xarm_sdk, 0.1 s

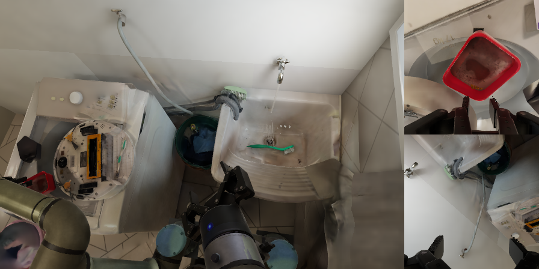R 168 19 915, 68 35 -64, -65 68 -32, 88. L 146 853 500, 53 -24 -82, 40 92 -1, 30. Camera 85 -52 1413, 34 18 -92, 13 -98 -14
right.set_servo_cartesian([167.9, 18.7, 915.3, -153.0, 44.2, -116.7])
right.set_gripper_position(850)
left.set_servo_cartesian([146.3, 852.6, 499.5, -179.4, 35.3, 156.8])
left.set_gripper_position(292)

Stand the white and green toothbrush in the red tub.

right.set_servo_cartesian([167.8, 18.9, 915.4, -153.1, 44.2, -116.7])
left.set_servo_cartesian([146.3, 852.9, 511.4, -179.2, 35.3, 156.8])
left.set_gripper_position(298)
